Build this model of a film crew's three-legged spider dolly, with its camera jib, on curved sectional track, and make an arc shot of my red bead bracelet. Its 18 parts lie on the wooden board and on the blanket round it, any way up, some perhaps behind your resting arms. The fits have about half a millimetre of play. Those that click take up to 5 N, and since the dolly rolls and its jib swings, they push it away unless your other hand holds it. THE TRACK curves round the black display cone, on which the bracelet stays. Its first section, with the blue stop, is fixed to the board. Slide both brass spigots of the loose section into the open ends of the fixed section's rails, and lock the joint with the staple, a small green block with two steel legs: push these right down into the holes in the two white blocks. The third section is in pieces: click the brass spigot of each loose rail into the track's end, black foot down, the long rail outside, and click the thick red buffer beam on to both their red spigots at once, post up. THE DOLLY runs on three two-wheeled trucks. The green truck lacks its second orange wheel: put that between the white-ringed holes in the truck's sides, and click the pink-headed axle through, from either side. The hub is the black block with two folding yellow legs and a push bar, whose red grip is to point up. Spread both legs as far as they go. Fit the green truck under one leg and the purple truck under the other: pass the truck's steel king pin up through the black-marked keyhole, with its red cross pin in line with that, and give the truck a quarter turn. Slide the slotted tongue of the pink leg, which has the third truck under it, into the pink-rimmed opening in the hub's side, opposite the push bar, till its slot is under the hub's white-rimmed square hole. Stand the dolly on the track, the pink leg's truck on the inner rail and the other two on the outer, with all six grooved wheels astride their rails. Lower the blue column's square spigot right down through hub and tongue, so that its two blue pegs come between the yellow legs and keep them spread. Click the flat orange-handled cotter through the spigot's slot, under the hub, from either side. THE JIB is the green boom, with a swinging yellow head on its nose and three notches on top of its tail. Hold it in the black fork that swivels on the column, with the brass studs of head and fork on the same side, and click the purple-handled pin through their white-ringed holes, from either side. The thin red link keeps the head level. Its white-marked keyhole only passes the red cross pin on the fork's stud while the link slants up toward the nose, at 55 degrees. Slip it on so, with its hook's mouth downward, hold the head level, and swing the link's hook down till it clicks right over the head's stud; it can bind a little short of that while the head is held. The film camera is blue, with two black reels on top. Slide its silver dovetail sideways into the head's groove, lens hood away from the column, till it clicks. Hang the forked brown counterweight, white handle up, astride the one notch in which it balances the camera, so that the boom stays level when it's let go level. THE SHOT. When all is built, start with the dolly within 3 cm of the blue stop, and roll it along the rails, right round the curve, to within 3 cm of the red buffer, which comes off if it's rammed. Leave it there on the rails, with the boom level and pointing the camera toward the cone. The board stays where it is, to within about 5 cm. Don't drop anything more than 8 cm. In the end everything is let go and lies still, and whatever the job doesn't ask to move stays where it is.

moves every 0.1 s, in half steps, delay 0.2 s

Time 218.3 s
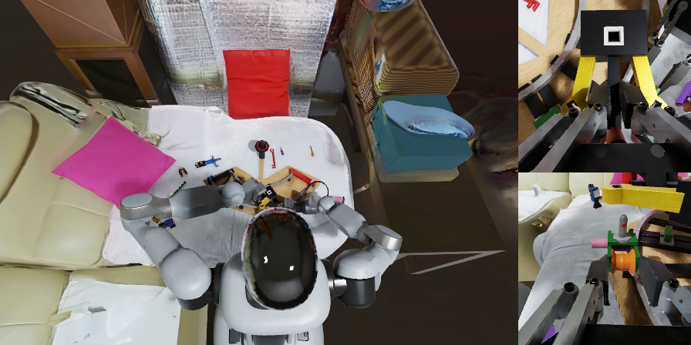C562 R511826367403526504505502600030e617751302 L508815378542587527554500416012e398718326

R496496501 L501500506
L498502502
hold
hold
hold
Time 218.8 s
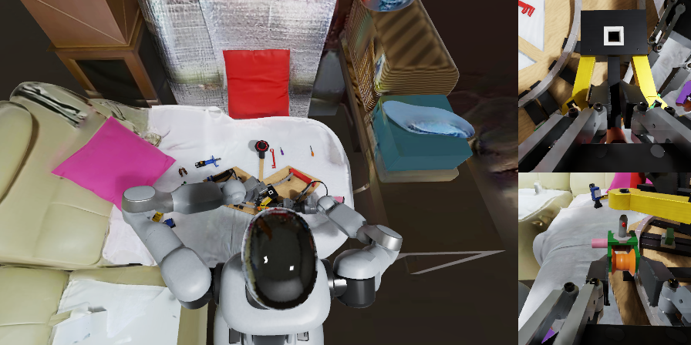C562 R510825367403526504504501600030e617751303 L509815379543587526551500414012e400714330

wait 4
R500498500502498498490
R500498500505496495490
R502492502505496497490
R502488502
R500494498
hold
hold
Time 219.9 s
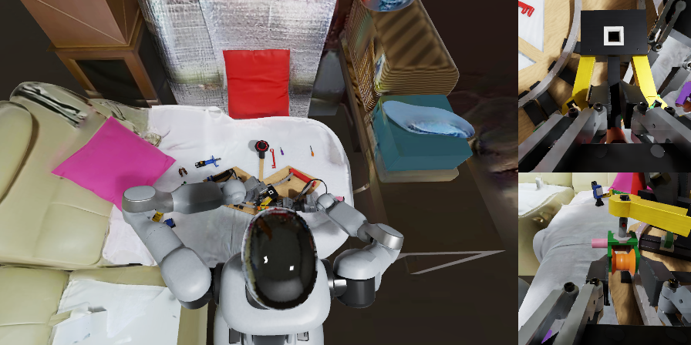C562 R510824368404528502502498600030e618750303 L509815379543587526551500414012e400714330

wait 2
R502498500
hold
R502494498
R500490498
R500488500
R498486502
R498482502
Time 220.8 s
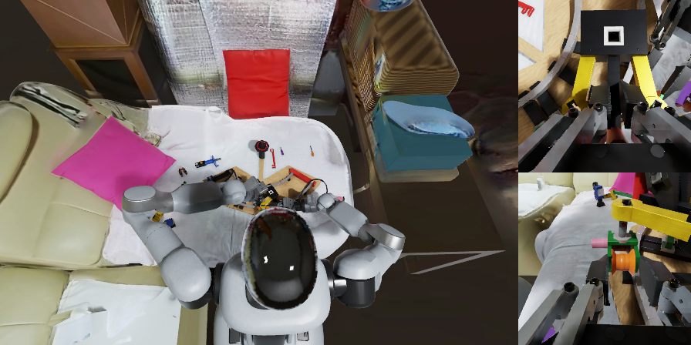C562 R510823367404528502502499600030e619749302 L509815379543586525551500414012e400714330

R498482502e504502488
R498482502e504504488
R498484502
R498484502
R498484500
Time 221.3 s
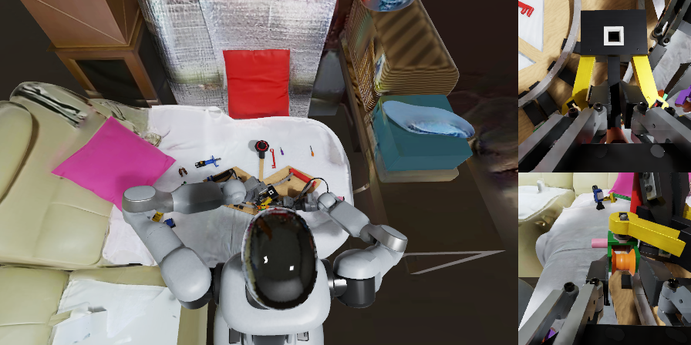C562 R510819367404528502502498600030e620749301 L509815379543587525551500414012e400714330

R498490502
R498494502
R498496502
R498496502
R498496502
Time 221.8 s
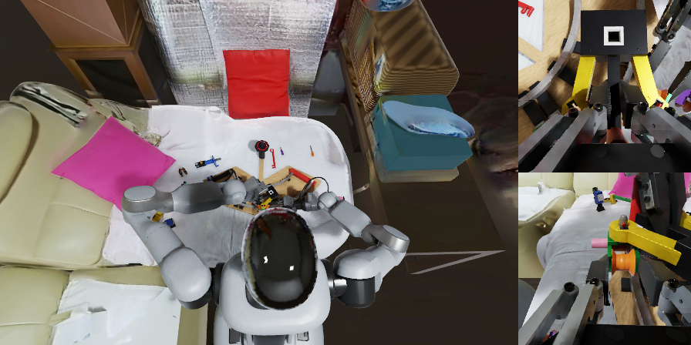C562 R510818367404528502502498600030e622748299 L509815379543587526551500414012e400714330

R498496502
R498496502
R498496502
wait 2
R503498496500510500490
R505498493500520500490
R506500487500516502490 L498504498
R506500485500514502490 L498504498
R508500487500518500490
R508500487500516500490
R510500487500516500490
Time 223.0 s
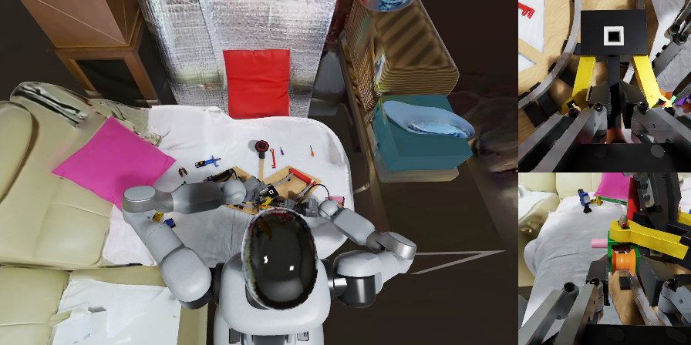C562 R512818366406527518518498598030e626747293 L509814379544586526551500414012e400714330

R512500488500518500490
R510500489500514500490
R508500489500516500490
R512498490500520500490
R510498489500516500490
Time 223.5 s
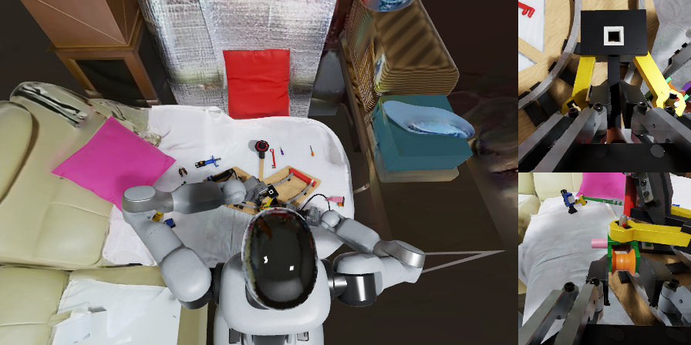C562 R514818364410527534535498594030e631745284 L509814379543586526551500414012e400714330

R509498491502516500490
R511498492502520500490
R509498491500514500490
R509498493500516500490e501502468
R511498496502522500490e500504462
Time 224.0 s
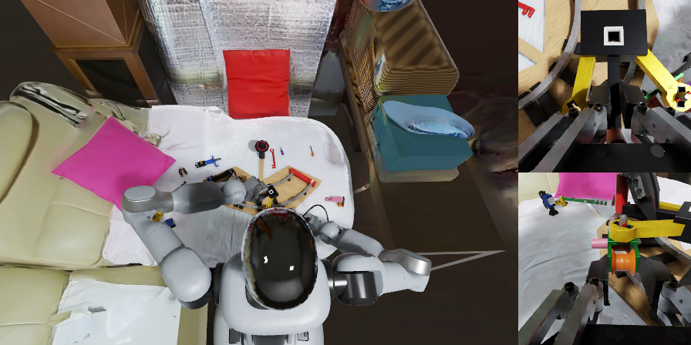C562 R516818362416528546548498588030e632744278 L509815379543586526551500414012e400714330

R507498495500516502490
R509498495500516502490
R513498496502522500490
R513498494502526500490
R513498496500526502490
